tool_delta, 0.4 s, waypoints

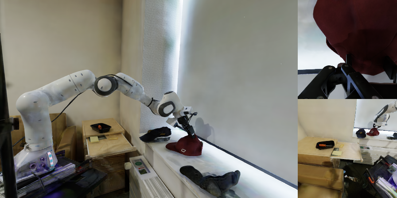R 302 371 984, 49 87 7, -20 3 98, 56. Camera 555, 0 12 99, 100 -2 0

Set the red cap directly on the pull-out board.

R496502510497501503501
